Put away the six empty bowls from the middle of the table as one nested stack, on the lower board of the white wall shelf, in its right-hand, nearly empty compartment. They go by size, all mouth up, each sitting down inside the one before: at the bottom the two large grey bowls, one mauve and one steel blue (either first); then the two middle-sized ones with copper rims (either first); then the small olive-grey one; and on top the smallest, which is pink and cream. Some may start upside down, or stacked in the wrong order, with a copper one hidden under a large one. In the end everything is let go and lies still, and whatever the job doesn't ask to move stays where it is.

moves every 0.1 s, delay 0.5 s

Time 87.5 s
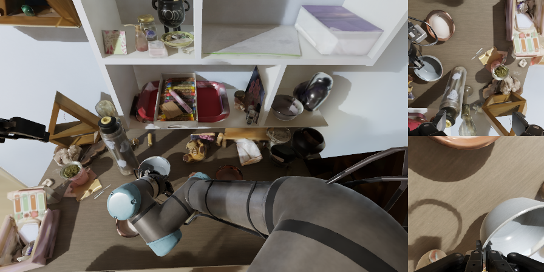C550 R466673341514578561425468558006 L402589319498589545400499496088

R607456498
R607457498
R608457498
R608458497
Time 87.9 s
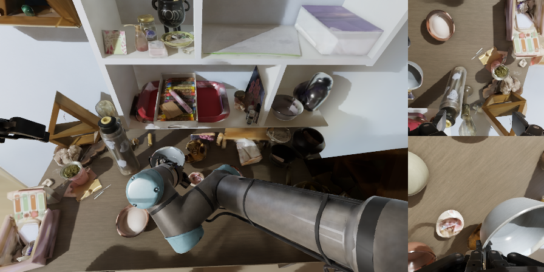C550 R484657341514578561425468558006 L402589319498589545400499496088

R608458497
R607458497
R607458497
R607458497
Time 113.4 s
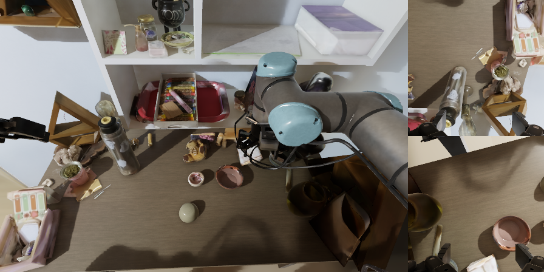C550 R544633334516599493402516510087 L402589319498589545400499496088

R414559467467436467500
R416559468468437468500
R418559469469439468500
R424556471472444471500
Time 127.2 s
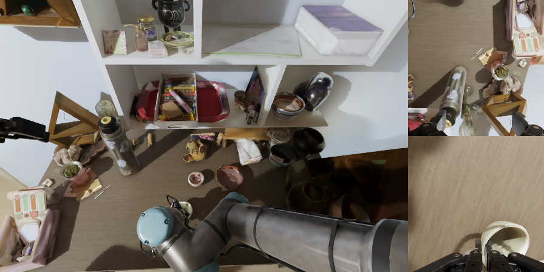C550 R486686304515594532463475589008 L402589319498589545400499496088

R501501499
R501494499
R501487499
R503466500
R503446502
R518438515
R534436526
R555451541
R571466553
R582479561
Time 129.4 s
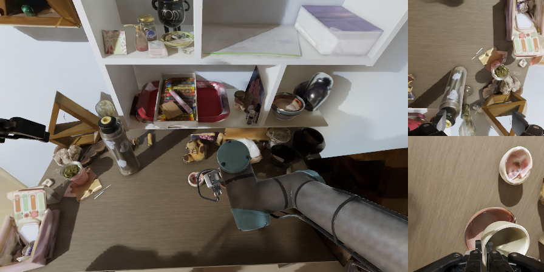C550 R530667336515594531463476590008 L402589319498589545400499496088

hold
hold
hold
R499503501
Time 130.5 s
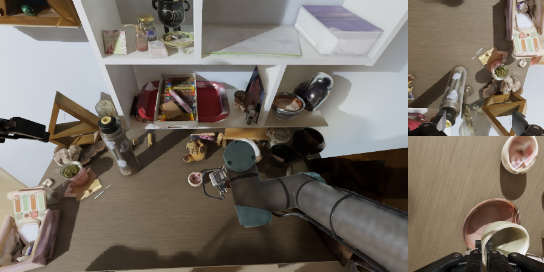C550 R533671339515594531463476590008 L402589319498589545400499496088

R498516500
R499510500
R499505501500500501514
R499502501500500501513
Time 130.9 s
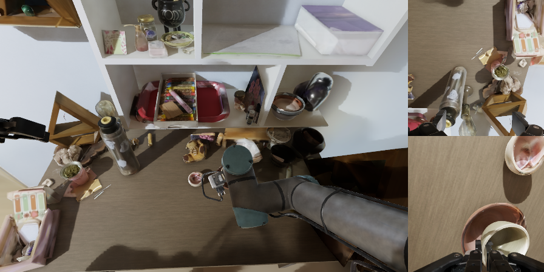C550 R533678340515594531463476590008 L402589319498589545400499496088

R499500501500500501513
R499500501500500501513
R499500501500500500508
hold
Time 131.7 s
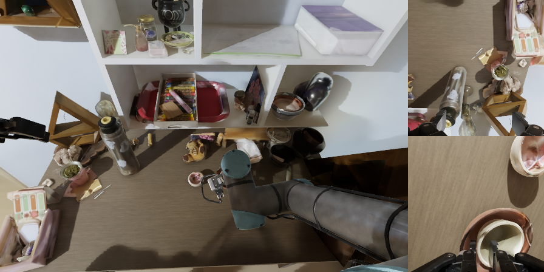C550 R532682340514594531463476590021 L402589319498589545400499496088

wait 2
R500494499
R500487498
R498470496
R496455495
R482452496499497498540
R469455498497495496540
R446469502494490492540
R427483505491487489540
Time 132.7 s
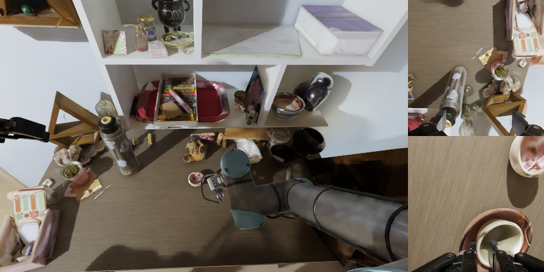C550 R532682340514594531463476590021 L402589319498589545400499496088

R417493507490485487540
R413501508489484486540
R421504508491485487527
R430505507492486489527
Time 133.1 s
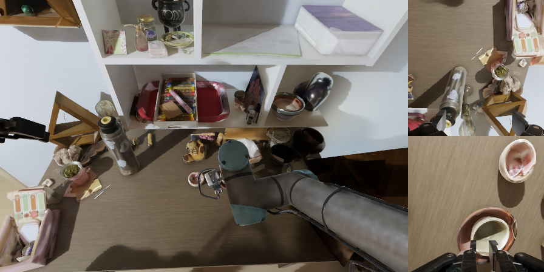C550 R528671339515594530461477589026 L402589319498589545400499496088

R446504505494490491520
R460504504495492493507
R474502502497495496500
R485501501498497498500
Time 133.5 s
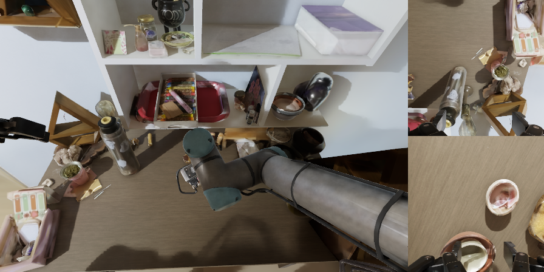C550 R510668341521595525449489585064 L402589319498589545400499496088

R492501501
R496500500
R498500500
hold
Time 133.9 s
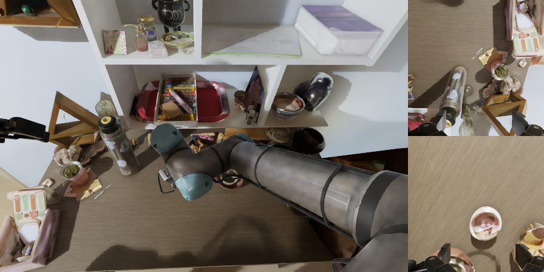C550 R496669343526594522441498580087 L402589319498589545400499496088

hold
hold
hold
R501508501
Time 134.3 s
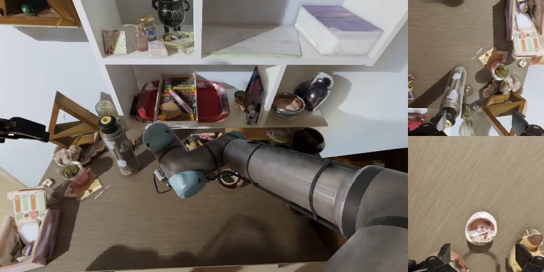C550 R493670343527594521439500579087 L402589319498589545400499496088

R502515502
R504526504
R506536505
R507541505
R508543506
R508538505
R507533504
R506523503500500499460
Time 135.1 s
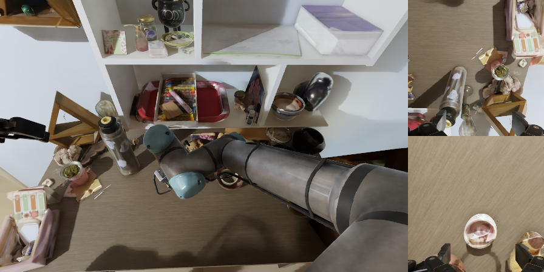C550 R493672344527594521439500579087 L402589319498589545400499496088

R504515502500500499460
R503508501500500500460
R502504501
R502502500500500500460
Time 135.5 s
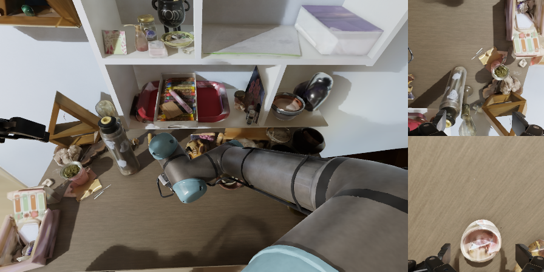C550 R494682345527594521439500579087 L402589319498589545400499496088

R501501500500501500460
R501501499500501500460
R501501499500501500460
R501501499500500500460
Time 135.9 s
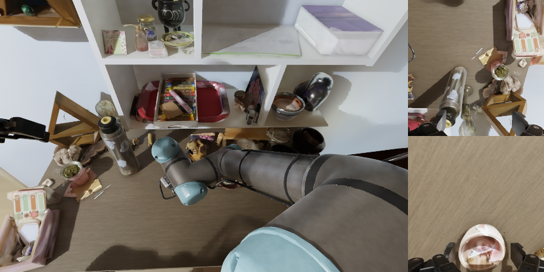C550 R495686345527594521439500579069 L402589319498589545400499496088

hold
hold
hold
hold
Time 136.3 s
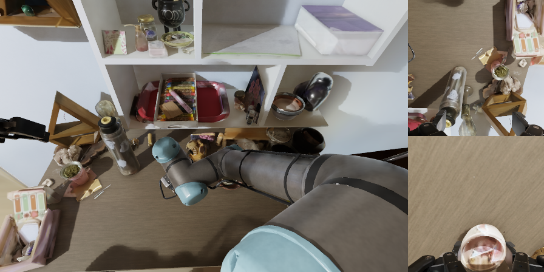C550 R495686346527594521439500579060 L402589319498589545400499496088

hold
hold
R501495499
R501489499
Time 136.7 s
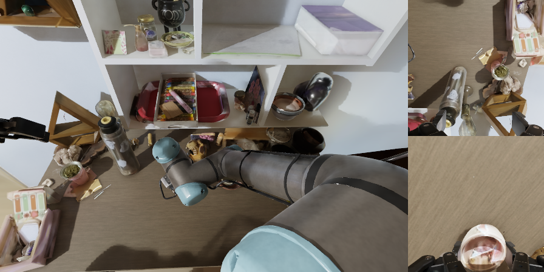C550 R495686346527594522439499579060 L402589319498589545400499496088

R502473499
R501456499
R513442502
R526435503
R550445504
R570458506
R580474505
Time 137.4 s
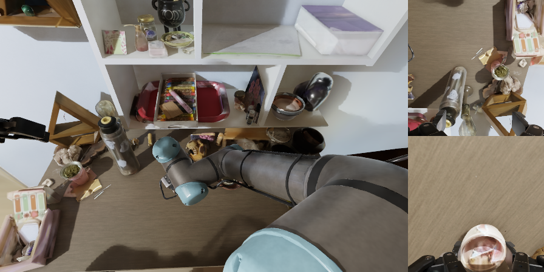C550 R496685345527594521439500579060 L402589319498589545400499496088

R584485505
R574496505
R564505504
R544510503
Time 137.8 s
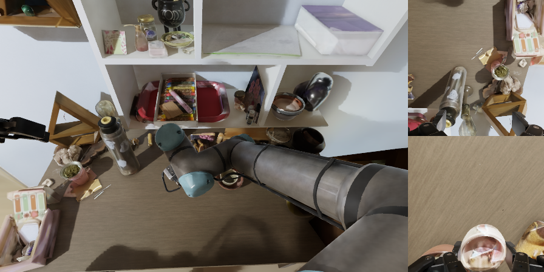C550 R501671346527594521439500579060 L402589319498589545400499496088

R528513502
R515510501
R507506500
R503504500
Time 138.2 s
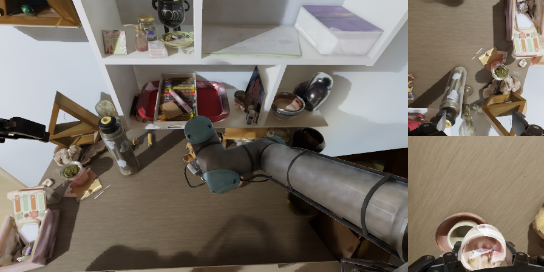C550 R521667347527594521439500579060 L402589319498589545400499496088

R501502500
hold
hold
hold
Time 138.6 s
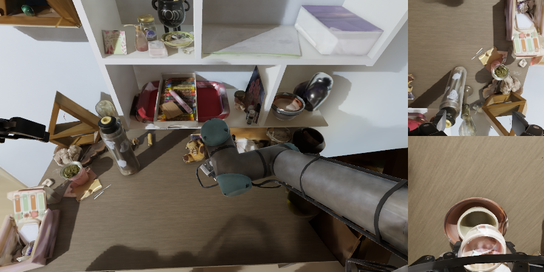C550 R529670348527594521439500579060 L402589319498589545400499496088

hold
R501504499
R501509498
R501517498
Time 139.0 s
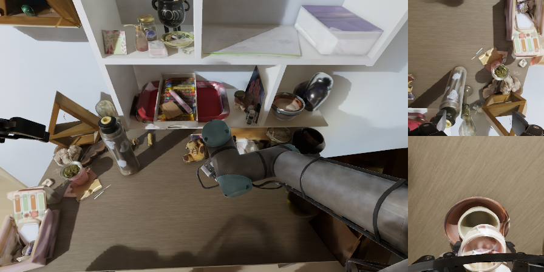C550 R529671348527594521439500579060 L402589319498589545400499496088

R501524497
R501524498
R501523498
R500516499
R500510500
R500505500500500500528
R500502500500500500528
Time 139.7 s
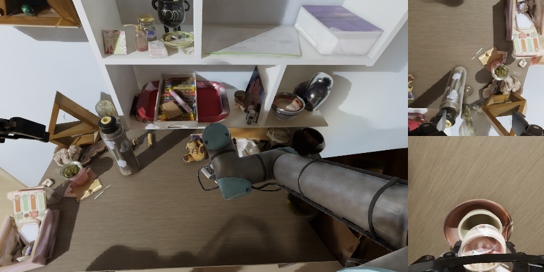C550 R530674348527594521439500579060 L402589319498589545400499496088

R500501500500500500528
R500500500500500500528
R500500500500500500527
R500500500500500500510
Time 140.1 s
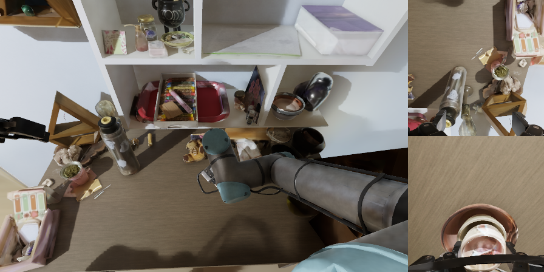C550 R530678347527594521439500579060 L402589319498589545400499496088

hold
hold
hold
R499494499
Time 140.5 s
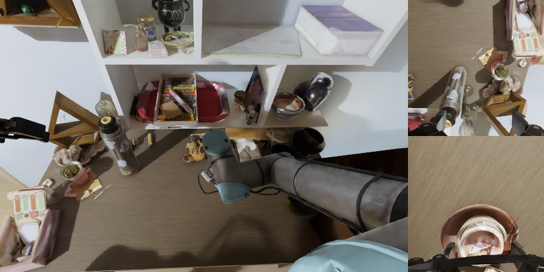C550 R530679347527594521439500579083 L402589319498589545400499496088

R499488499
R497472497
R495456497
R497453488506504499460
R500455480512507498460
R506470468520511497460
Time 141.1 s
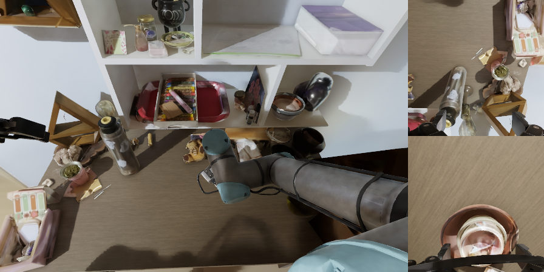C550 R530679347527594521439500579087 L402589319498589545400499496088

R511486458527515496490
R512497456529515496460
R513503457529515496465
R511504466523512497479
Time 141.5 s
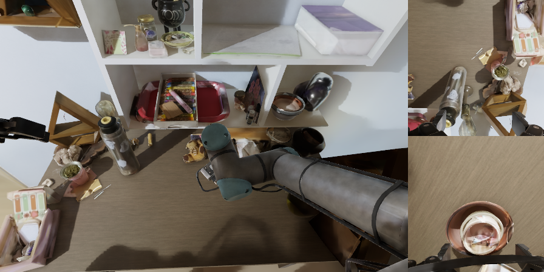C550 R529671346527594522439499580087 L402589319498589545400499496088

R509503473518510498479
R506502483512506499486
R503500490507504499500
R502500495504502499500
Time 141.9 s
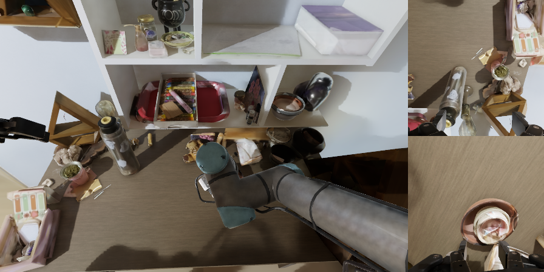C550 R531666337534587536448486584047 L402589319498589545400499496088

R501500497
hold
hold
hold
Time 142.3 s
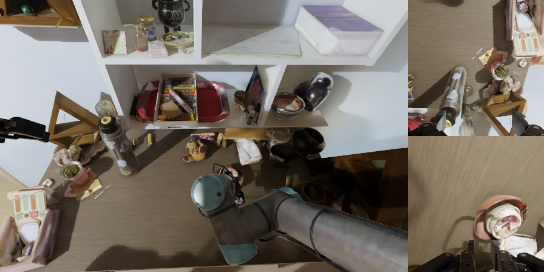C550 R533667330539580546455473585026 L402589319498589545400499496088

hold
hold
hold
R501507502
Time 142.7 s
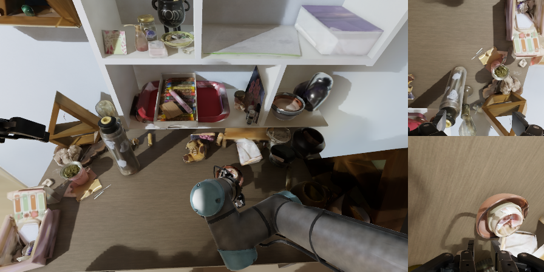C550 R534667329540578548456471585026 L402589319498589545400499496088

R503514504
R505525506
R508534509
R508539511
R508540512
R507536511
R506530510
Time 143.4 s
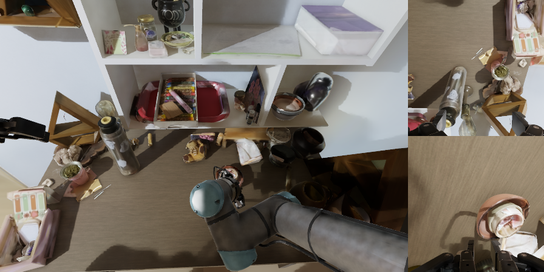C550 R534669330540578548456471585026 L402589319498589545400499496088

R503521509500500501474
R501514508500500501474
R500508506500500500474
R500504504
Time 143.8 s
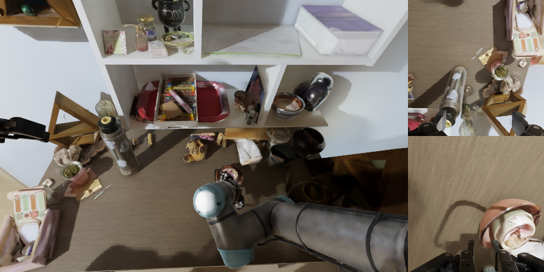C550 R535676332540578548456471585026 L402589319498589545400499496088

R500501503500500500485
R500501502500500500493
R500501501500500500493
R500501501500500500493
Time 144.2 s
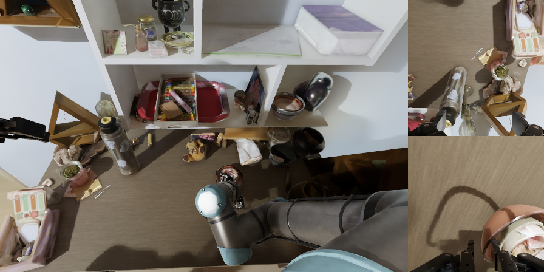C550 R536683334540578548456471585026 L402589319498589545400499496088

R500494501
R500487501
R501467501
R502448502
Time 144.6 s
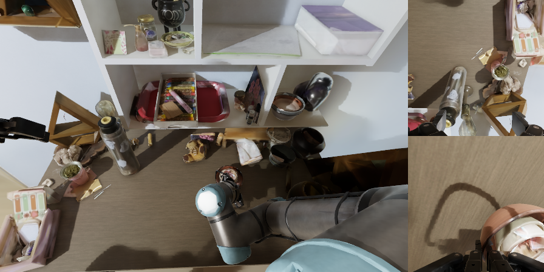C550 R536684335540578548456471585008 L402589319498589545400499496088

R513429503500497500493
R525416503500495500493
R544413504500491500493
R560414505500488501493
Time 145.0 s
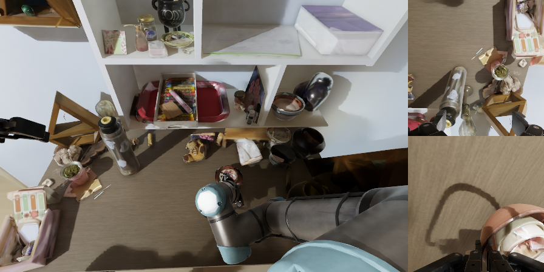C550 R536683335540578548456471585008 L402589319498589545400499496088

R572418505500486501493
R579422505500485500493
R582424505501484500493
R584424505501484499493
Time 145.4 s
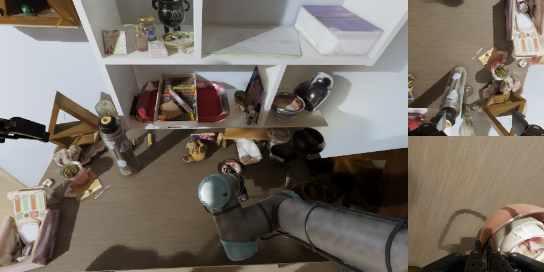C550 R538671335540578548455471584008 L402589319498589545400499496088

R585425505501483499493
R585423505501483499493
R584423511501483499493
R583423515501483500493
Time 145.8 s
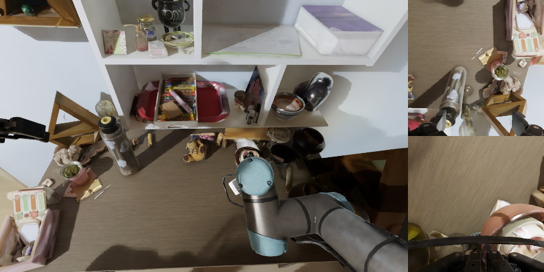C550 R555648337533579551446471579008 L402589319498589545400499496088

R573431535502485500493
R563439554502487500493
R543456575502490500493
R526472592501493500493
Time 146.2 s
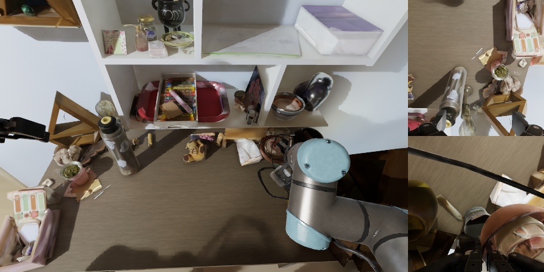C550 R575631338526579555436472571008 L402589319498589545400499496088

R510486598500496500493
R499495601
R493500591
R491502581
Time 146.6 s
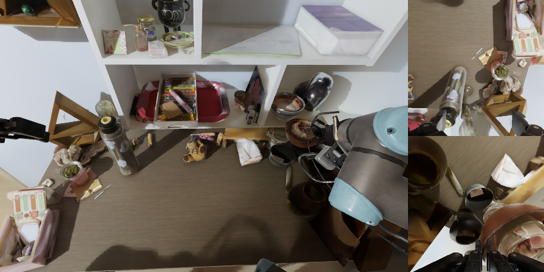C550 R593615345519579559427471562008 L402589319498589545400499496088

R492502562
R494502546
R496501530
R498500518
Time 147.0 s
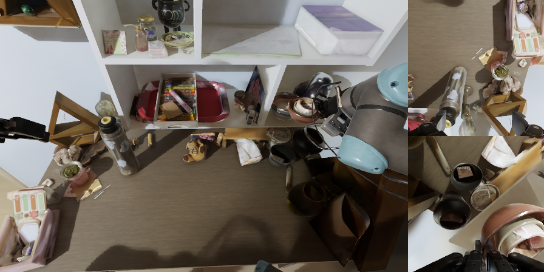C550 R597610367516579559424471559008 L402589319498589545400499496088

R499499510
R500498505
R500498503
R500498501
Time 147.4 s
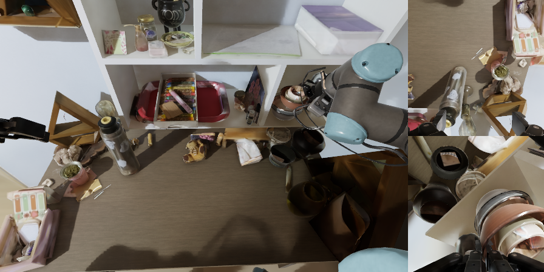C550 R596611383516579559424471559008 L402589319498589545400499496088

hold
hold
hold
hold
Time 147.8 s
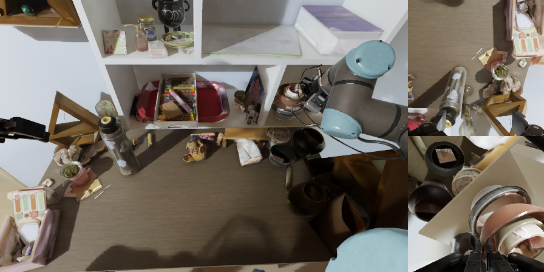C550 R595611387516579559424471559008 L402589319498589545400499496088

R500504503
R500509507
R500518511501500501493
R499527515
R499529512
R499528509
R499521505
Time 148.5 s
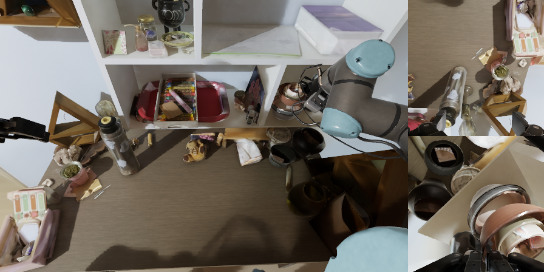C550 R595611387516579560424471558008 L402589319498589545400499496088

R499514502
R501509500499500501514
R502506498499500501513
R502504498499500501513
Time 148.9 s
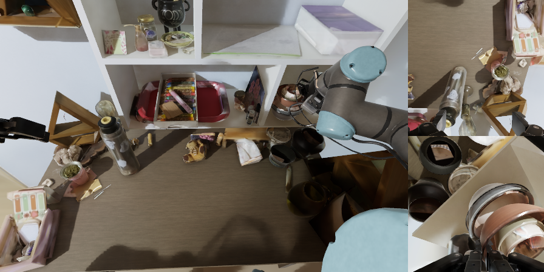C550 R595616390516578560424470558008 L402589319498589545400499496088

R502504498499500500513
R501504498499500500508
R501503499
R501503499
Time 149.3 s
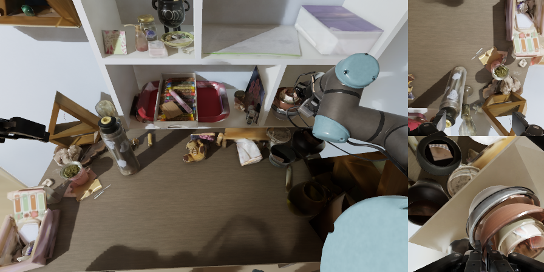C550 R595619391515578561425470558008 L402589319498589545400499496088

R501502499
R500502499
hold
hold
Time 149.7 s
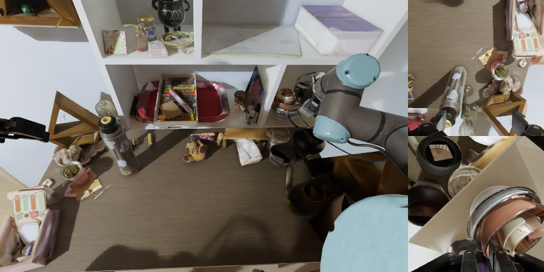C550 R596619391515578560425469558021 L402589319498589545400499496088

hold
R499494496
R498488492
R496474479
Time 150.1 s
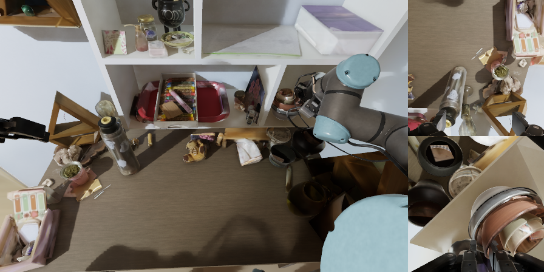C550 R596620391515579560425470558021 L402589319498589545400499496088

R494461467
R496459444
R498461425
R500469410
R502475401
R503482407
R502486415
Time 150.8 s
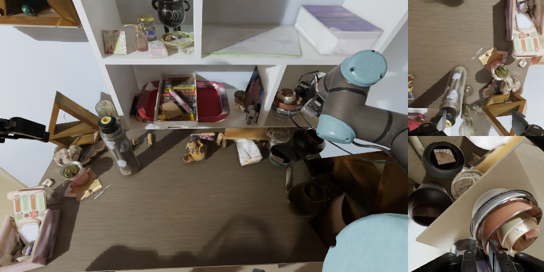C550 R595615386515579560425470559021 L402589319498589545400499496088

R502490434
R501493451
R500495469
R500496482
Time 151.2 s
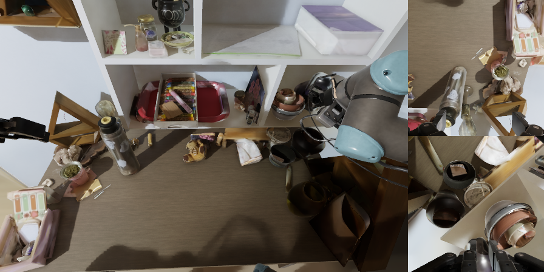C550 R595607366515579560425470559021 L402589319498589545400499496088

R500497491
R500498496
R500498498
hold
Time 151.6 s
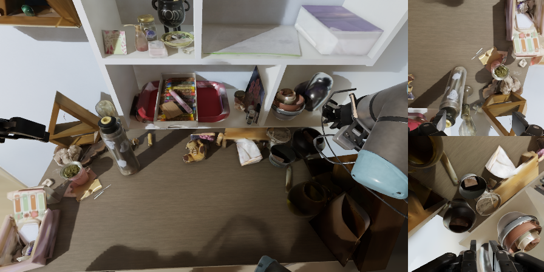C550 R596605349515579560425470559021 L402589319498589545400499496088

hold
hold
hold
hold
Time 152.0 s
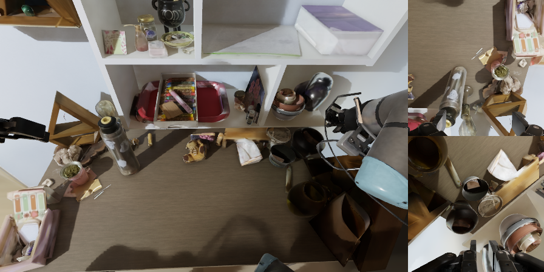C550 R596604346515579560425470559021 L402589319498589545400499496088

hold
R500500500500500500540
R500500500500500500540
R500500500500500500540
R500500500500500500540
R500500500500500500540
